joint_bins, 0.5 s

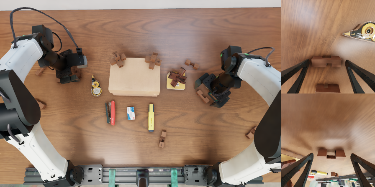R joints -7 116 71 -56 -10 43, 307 -262 22, -15 20 -97, -79 -62 -1, 91. L joints 10 133 97 -56 15 88, 425 300 17, 4 -25 -97, -97 -24 2, 90. Camera 145 4 705, 25 1 -97, 0 -100 -1

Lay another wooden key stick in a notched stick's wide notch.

127 129 129 127 128 127 255 129 128 128 128 128 129 255
